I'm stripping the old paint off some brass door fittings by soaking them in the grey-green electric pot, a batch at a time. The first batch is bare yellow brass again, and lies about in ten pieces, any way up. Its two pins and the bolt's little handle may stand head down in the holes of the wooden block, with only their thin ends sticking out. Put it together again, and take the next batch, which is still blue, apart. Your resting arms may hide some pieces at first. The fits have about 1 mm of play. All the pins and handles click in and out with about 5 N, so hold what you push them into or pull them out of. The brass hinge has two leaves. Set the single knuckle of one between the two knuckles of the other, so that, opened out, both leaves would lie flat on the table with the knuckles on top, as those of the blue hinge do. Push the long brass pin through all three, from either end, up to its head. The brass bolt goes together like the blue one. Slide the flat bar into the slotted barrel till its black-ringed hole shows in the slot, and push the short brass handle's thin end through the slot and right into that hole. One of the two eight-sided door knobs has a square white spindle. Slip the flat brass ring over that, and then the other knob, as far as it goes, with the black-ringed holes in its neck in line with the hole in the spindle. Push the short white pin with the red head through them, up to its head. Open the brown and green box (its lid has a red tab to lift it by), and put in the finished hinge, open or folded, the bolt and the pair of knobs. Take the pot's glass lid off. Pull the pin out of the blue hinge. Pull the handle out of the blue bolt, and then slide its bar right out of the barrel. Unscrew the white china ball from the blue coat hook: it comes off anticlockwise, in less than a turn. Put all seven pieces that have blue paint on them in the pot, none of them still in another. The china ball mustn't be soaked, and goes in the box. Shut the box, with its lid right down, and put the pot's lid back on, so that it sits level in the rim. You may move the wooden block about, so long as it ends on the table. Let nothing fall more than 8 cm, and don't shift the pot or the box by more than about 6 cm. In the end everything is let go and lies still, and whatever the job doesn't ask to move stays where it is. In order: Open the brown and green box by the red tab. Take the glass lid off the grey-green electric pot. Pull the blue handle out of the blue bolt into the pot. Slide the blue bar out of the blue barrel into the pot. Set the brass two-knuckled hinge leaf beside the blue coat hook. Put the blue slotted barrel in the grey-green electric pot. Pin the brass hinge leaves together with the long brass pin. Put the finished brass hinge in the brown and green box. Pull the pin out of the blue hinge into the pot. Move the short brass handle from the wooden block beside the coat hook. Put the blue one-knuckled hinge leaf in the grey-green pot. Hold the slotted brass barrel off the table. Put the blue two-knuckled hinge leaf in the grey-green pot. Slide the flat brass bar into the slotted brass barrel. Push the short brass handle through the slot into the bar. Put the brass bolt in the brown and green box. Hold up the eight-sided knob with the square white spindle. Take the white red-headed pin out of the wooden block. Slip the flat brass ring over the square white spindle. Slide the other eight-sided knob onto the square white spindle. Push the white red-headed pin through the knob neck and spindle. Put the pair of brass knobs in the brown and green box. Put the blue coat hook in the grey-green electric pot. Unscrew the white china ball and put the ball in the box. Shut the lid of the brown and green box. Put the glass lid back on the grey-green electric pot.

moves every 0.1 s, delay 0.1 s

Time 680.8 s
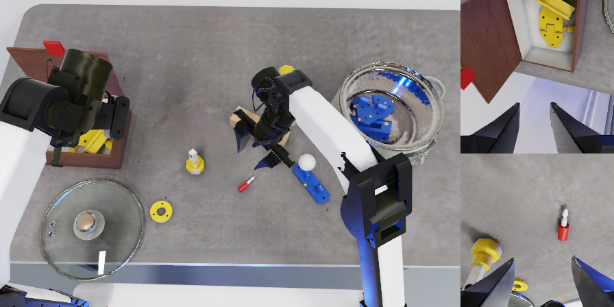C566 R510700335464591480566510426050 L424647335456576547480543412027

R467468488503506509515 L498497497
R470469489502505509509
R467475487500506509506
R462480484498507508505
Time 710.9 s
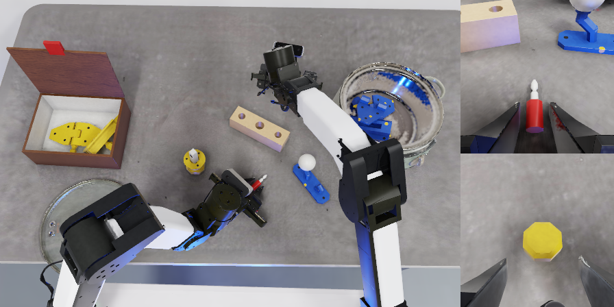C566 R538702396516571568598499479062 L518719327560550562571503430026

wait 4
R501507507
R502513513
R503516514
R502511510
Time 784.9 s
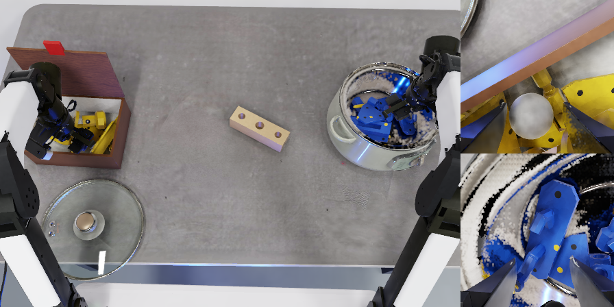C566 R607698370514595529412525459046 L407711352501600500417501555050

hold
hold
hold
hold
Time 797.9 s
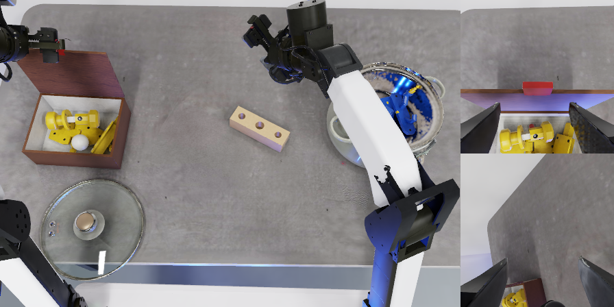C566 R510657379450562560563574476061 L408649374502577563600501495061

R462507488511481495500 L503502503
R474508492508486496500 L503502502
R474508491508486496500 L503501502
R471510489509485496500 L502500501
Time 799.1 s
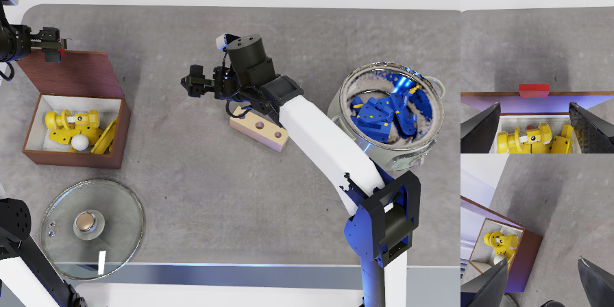C566 R480669366432559544573561532061 L409649375504577563600500494061

R474511482510484498500
R477509484508486499500
R475510481508485499500
R474511480510485499500
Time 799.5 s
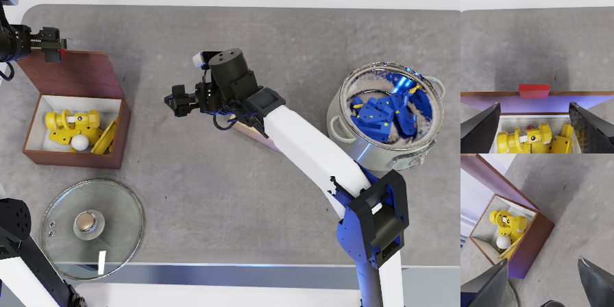C566 R472674360427558537568555548061 L409649375504577563600500494061

R477510482509487499500
R477510479509486499500
R477510478510484499500
R479510480508486500500
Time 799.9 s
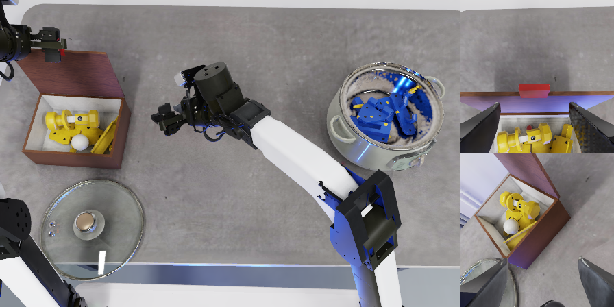C566 R464678353424557530561547564061 L409649375504577563600500494061

R478511477508485500500
R478511476510485500500
R480509478509486501500
R480510475509486501500
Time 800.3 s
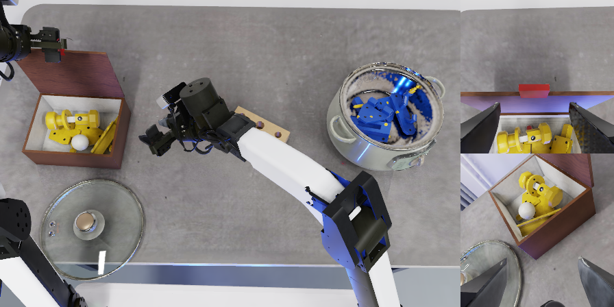C566 R456683344421557522550539577061 L409649375504577563600500494061

R480511474510485501500
R482509476509486501500
R482510474509485502500
R482510473510485502500
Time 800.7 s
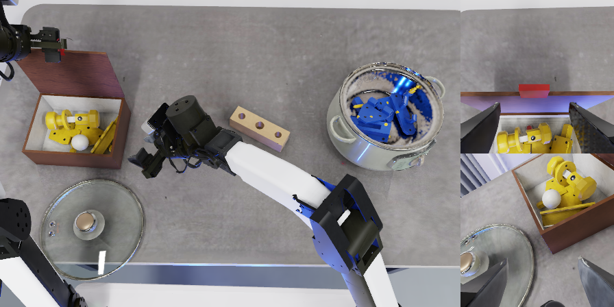C566 R450687336419556516538532587061 L409649375504577563600500494061

R484509475508487502500
R484509472509486502500
R484510470510484503500
R486509473508486503500
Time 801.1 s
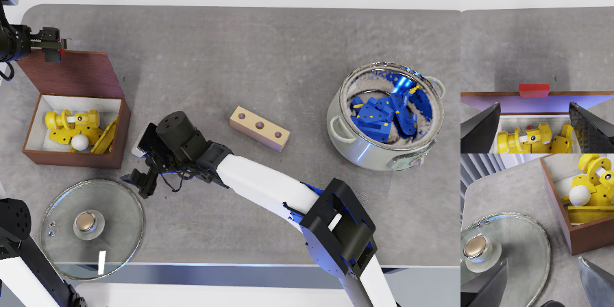C566 R444692326417555508523521595061 L409649375504577563600500494061

R486510471508486503500
R486510470510485503500
R488509472509486503500
R488508474507487503500
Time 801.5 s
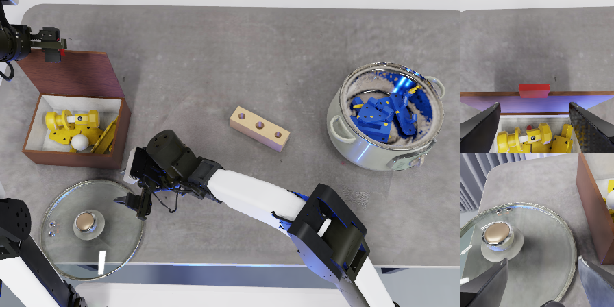C566 R439697316416554499506511599061 L409649375504577563600500494061

R489507478507489504500
R489508479506490503500
R490506482504492503500
R491504487503494503500
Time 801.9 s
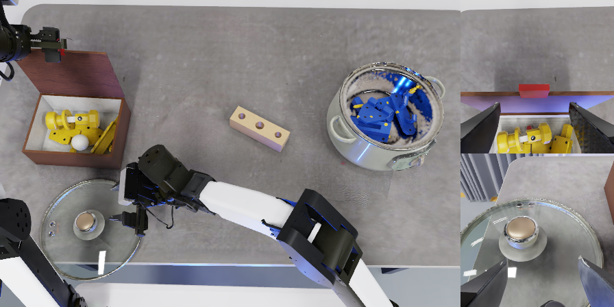C566 R436700308416553493494504600061 L409649375504577563600500494061

R491503491502496503500
R491502492501496503500
R491501493501497502500
R491499494501497503500
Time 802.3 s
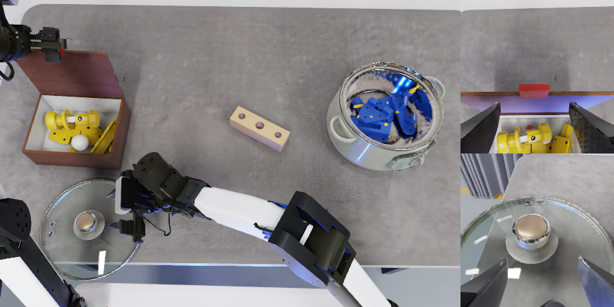C566 R433703306416553491491502600061 L409649375504577563600500494061

R491499494501497503500
R492500495501497502500
R493498496501498502500
R496498496501498502500
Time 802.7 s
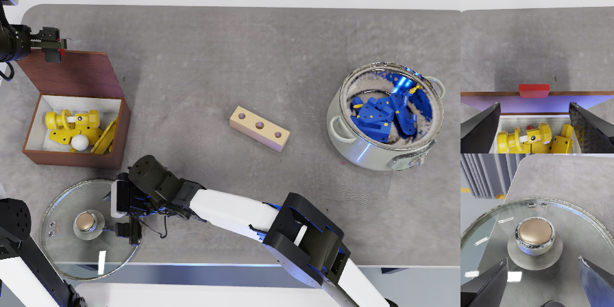C566 R431704304415553490489501599061 L409649375504577563600500494061

R497498498
R498498499
R498497499
R498497499
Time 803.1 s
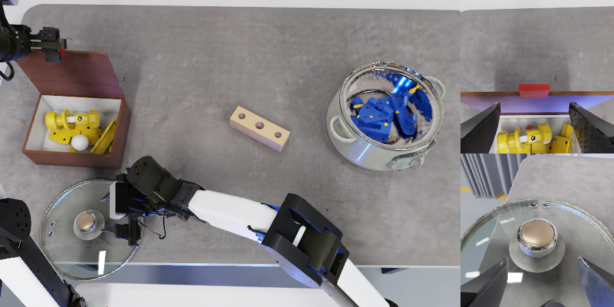C566 R430704304416553490488500599061 L409649375504577563600500494061

R498497499
R498497499
R499498499
hold
hold
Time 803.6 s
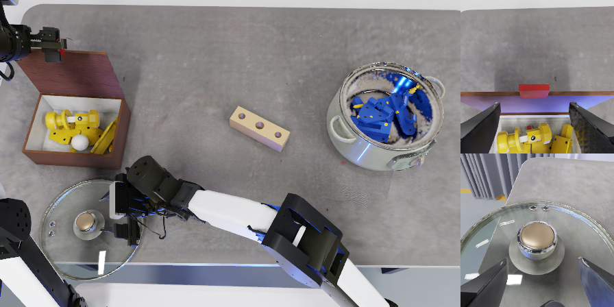C566 R430704304415552490488500599061 L409649375504577563600500494061

hold
hold
R490506496 L500506505
R482510494 L500511509
R481512492 L500513511
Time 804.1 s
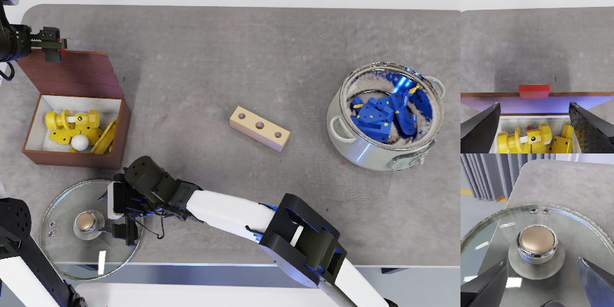C566 R428704303415551489487499599061 L409650376504577563600500494061

R487509497 L500513511
R492505501 L500511510
R495504502 L500510509
R496504501 L499509507
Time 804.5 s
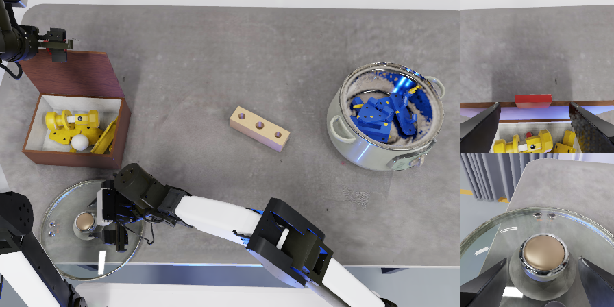C566 R423707301415551488486499599061 L410654379504577563600500493061

R497504500 L499506505
R497505500 L499506505
R495505500 L499506505
R495506500 L499507506
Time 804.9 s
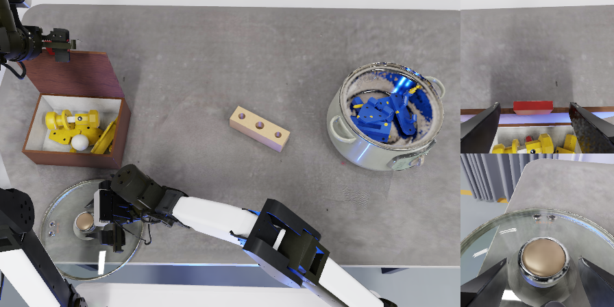C566 R421708301414550488486499599061 L410657381504577563600500493061

R495506500 L499508506
R497504500 L499505504
R499503501 L499502502
R500502501499501499460 L499501501500499500495
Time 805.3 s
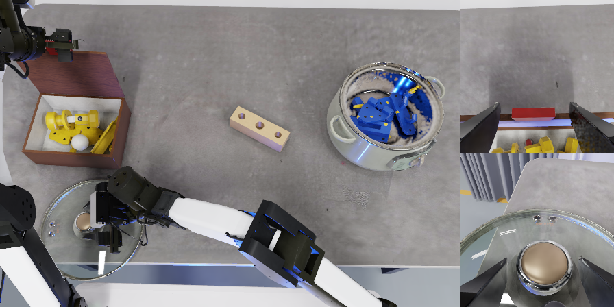C566 R419709301414551488486499599061 L410659383504577563600500493061

R501502501499501499460 L499501501500499500495
R501502501500501499460 L499501501500499501494
R501502501500501499460 L499501501500499501494
R501502501499501499460 L499500501500500500494
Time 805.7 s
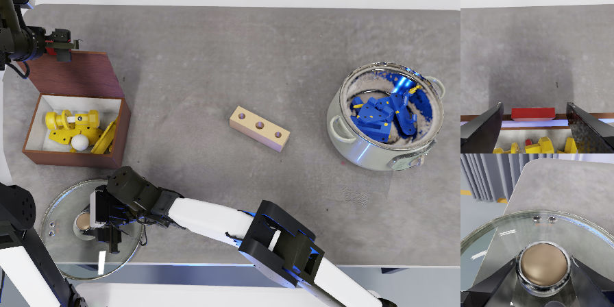C566 R419709301414550489486499599046 L410659383504577563600500493055

R501502501500501499460 L499501500500500500494
R501502501 L499501500500500500494
R501502501 L499500499500500500494
L499499500500500500494
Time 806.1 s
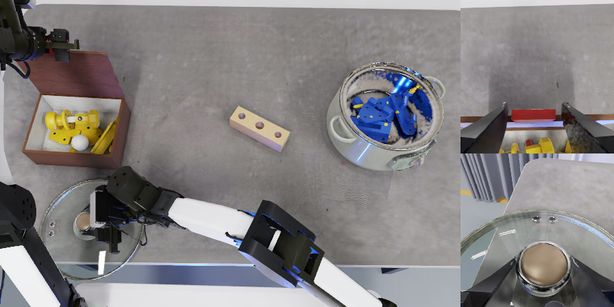C566 R419709301414550489486499599046 L410659383504577563600500493046

L499499500500500500494
L500499499500500500494
L500500499500500500494
L500500499500500500494
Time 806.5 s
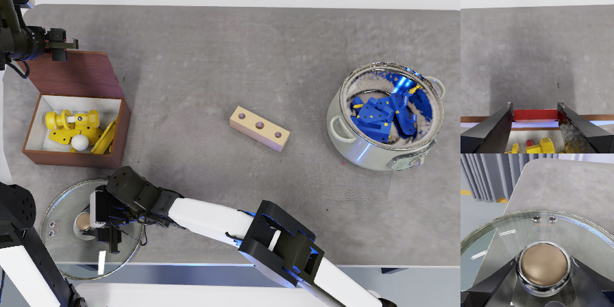C566 R419709301414550489486499599046 L410659383504577563600500494038

L500500500500500500494
L500499500501500500494
L500499500501500500494
L500499500500500500495
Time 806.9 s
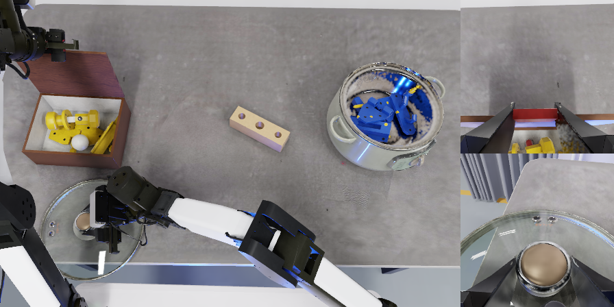C566 R419709301414551489486499599046 L410659383504577563600500494034

L500499500500500500495
L500499500500500500507
hold
hold
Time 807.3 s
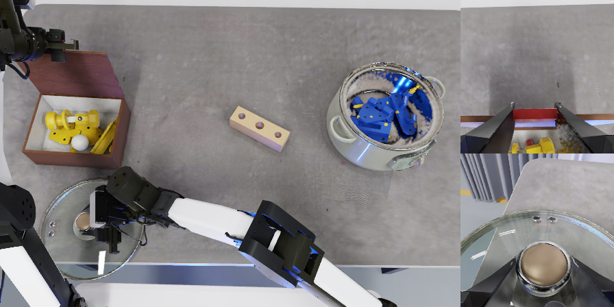C566 R419709301414551489486499599046 L410659383504577563600500493034

hold
R501494500 L500499495
R501488500 L500499489
R503480501 L499501476
R505472500 L499503467498500500500
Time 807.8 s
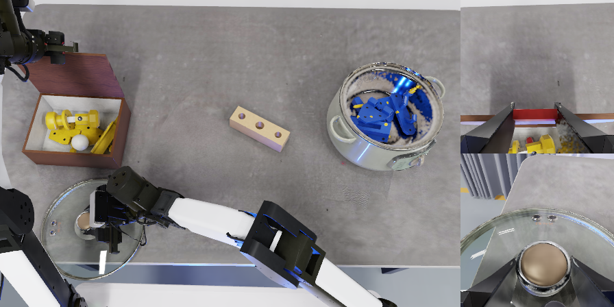C566 R420709302416553491488499599046 L410659380503577563600501494034

R514466502499498504490 L500507463
R520460503500498506490 L500509463
R523457507501499508490 L500512466
R523455509502500511490 L500513471498501500500
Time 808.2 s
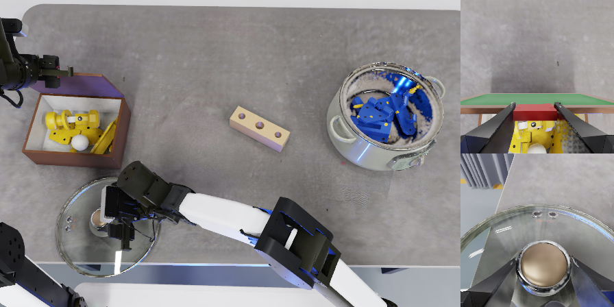C566 R430708303420560492493503600046 L409662367503578562600500495034

R517454508504500512490 L500511477
R515453510505501513490 L500513478
R517454512505502514490 L500516477
R520455514504503513490 L500517476
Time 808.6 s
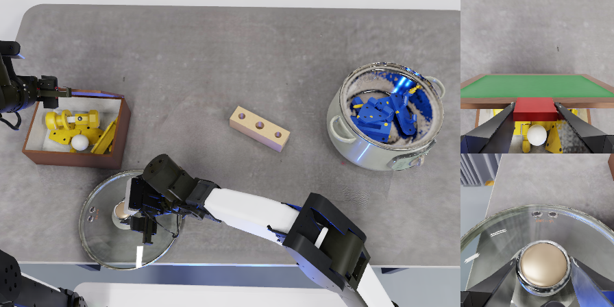C566 R443704307421561498500504600046 L408665358503578562600500494034

R508459510505501513490 L500513484
R507458509505500513490 L500514485497501500500
R512457509505501513490 L500517483
R520456513505502512490 L500522478497501500500
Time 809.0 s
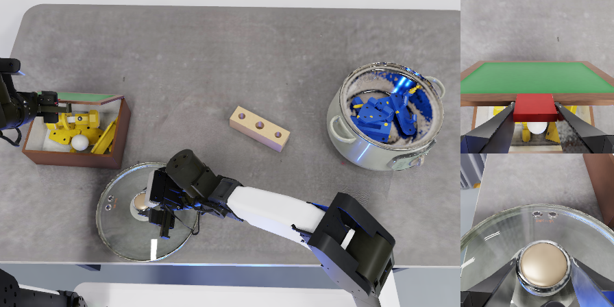C566 R453701311421561505509503600046 L408669353503578562600501494034

R509458511506500513490 L501517484
R509459511506501512490 L501518486
R513459510506501512490 L501521485498500500500
R520458514506502512490 L500526482496500500500
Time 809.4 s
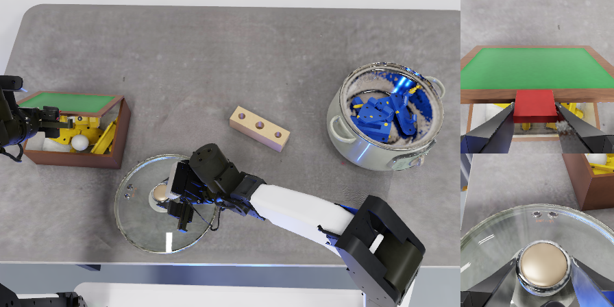C566 R462698315421561511516503599046 L408673348503578562600501494034

R509461511506500512490 L500519488497500500500
R509461511506500511490 L500519490
R513460510506501511490 L500522489
R521459514506502511490 L500527487498500500500
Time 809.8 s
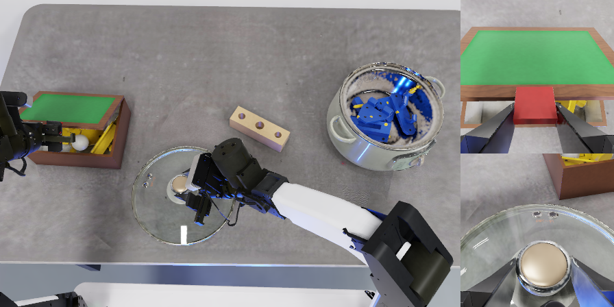C566 R474695319423561519525503597046 L407681343503580560600501494034

R510462511507500511490 L500519492
R510463510507500511490 L500518494
R514462509506500511490 L500521494499500500500
R521459514507502510490 L500526492
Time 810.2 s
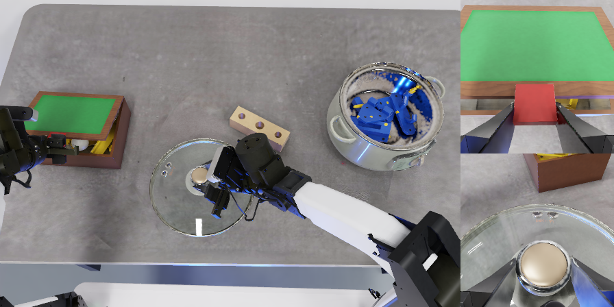C566 R483692323424560525533502594046 L407687340503581559600500494034

R510462511508500510490 L500518495
R509464509508499510490 L500516497
R514464511507499509490 L500518497
R522460515508501509490 L500521497
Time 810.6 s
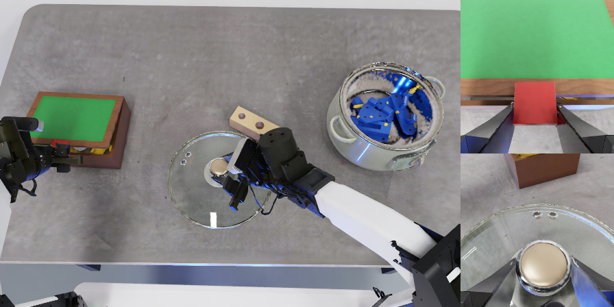C566 R494689326426560531541503591046 L407694338503581558600500494034

R511463512509499509490 L500514498
R509464510509499509490 L500511499499501500500
R514464511508499509490 L500511500
R522461515509501509490 L500513500
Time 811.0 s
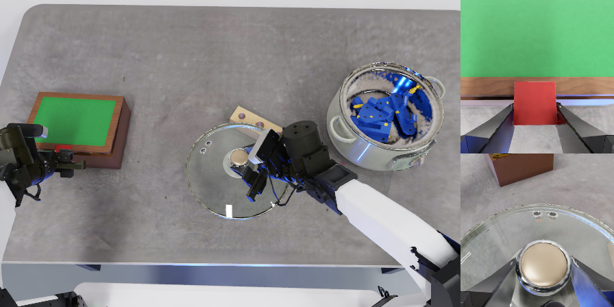C566 R506686331430560538550503587046 L407700337504582557600500494034

R511463512510499508490 L500508500
R510464510509498508490 L500508500
R515464511509499508490 L500510500
R523461516510501507490 L500512501
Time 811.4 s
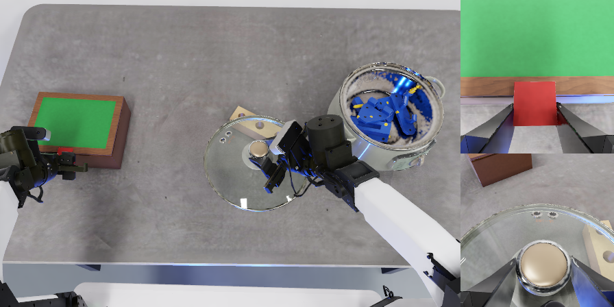C566 R516684335433560543557504582046 L407703336504582557600500493034

R511463513511499507490 L500508501
R510464511510498507490 L500506501
R514459514511499507490 L501505499
R523457519512501507490 L501505499
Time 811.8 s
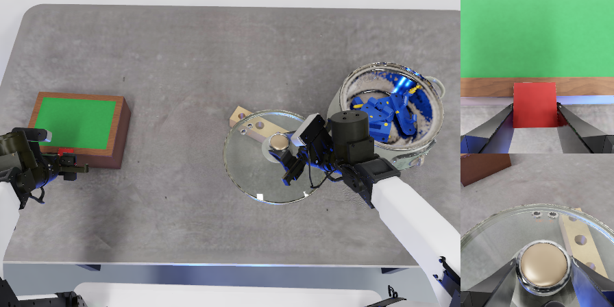C566 R527682338437561548564505577046 L407704337504582558600500493034

R511459516513498506490 L501505499
R515461518513500504490 L501506499499500501527
R527460524514505502490 L501505499499500501527
R538459530515508500490 L501504499499500500517
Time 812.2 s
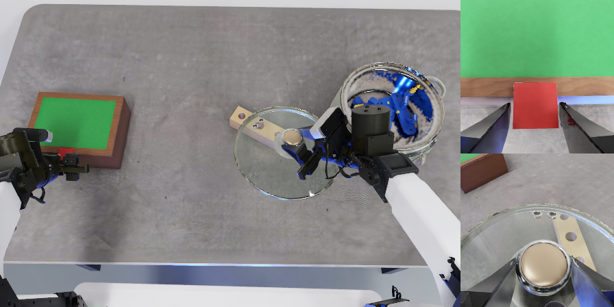C566 R532678339434558547564511576046 L407705337503582557600501493051

R532463530516508498490
R531464528516508498490
R526466521512504501490
R529463521511503502490
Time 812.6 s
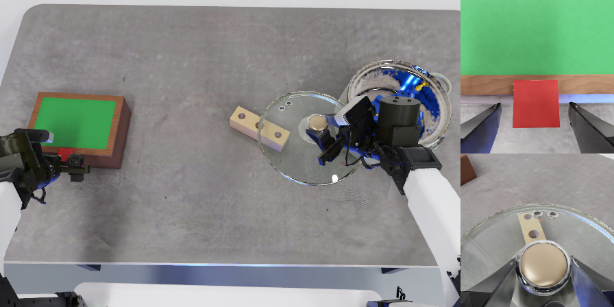C566 R545675346443559557573505568046 L407705337503582557600501494060

R523468520512503500490
R524471519511504499490
R517464516511499503490
R523459519512500504490
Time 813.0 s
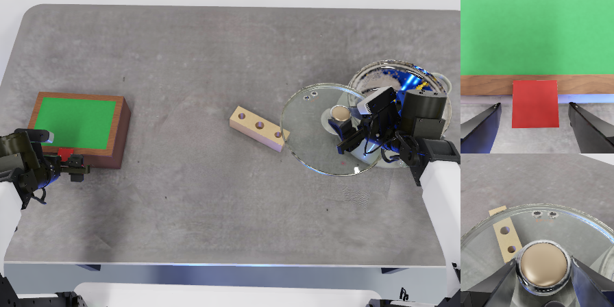C566 R557673350451560563581504559046 L407705337503582557600501493060

R514462516513498503490
R513463516513498502490
R515462517512498502490
R524459520512501502490
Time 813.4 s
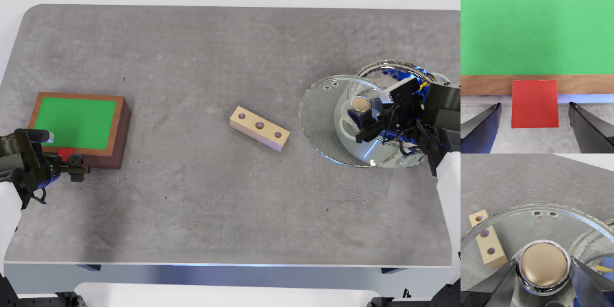C566 R569670355456560567586505551046 L407705337503582557600501493060

R514462516513498501490
R513463516513498501490
R517463518512499501490
R526460521512501501490
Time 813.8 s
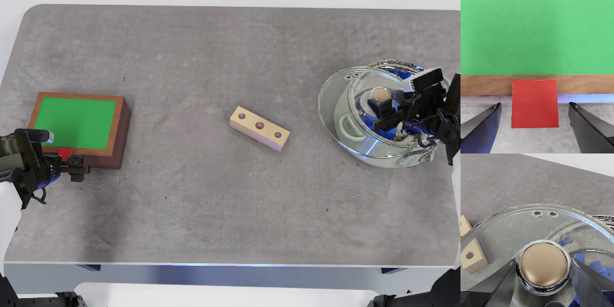C566 R579668359462560570590504544046 L407705337503582557600501493060

R514462516513498500490
R513468516512498500490
R517472518512498501490
R514471517513498500490
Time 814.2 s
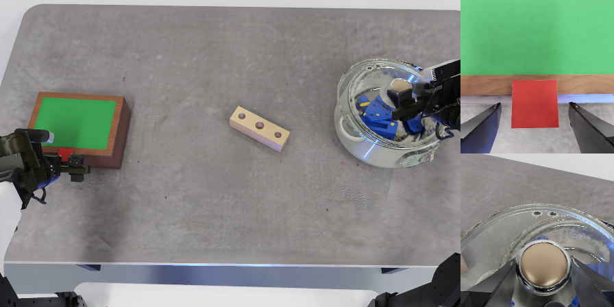C566 R588666362468560573592504538046 L407705337503582557600501493060

R507480513513497499490
R497485512514494500490
R495487512513494500490
R494487510512494500490
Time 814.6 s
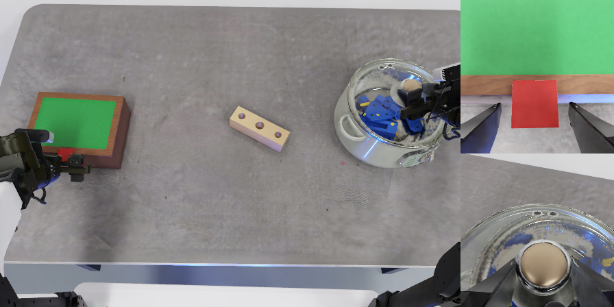C566 R595670364472560575594504533046 L407705337503582557600501493060

R493483510513493500490
R493483510513493500490
R492482510513493500490
R492479509513493500490
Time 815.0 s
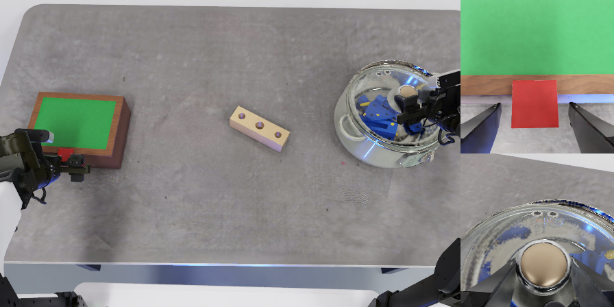C566 R596675364472560575595504532046 L407705337503582557600501493060

R491480508512493500490
R491483507510493500490
R492486506509494499490
R492488506509494499490
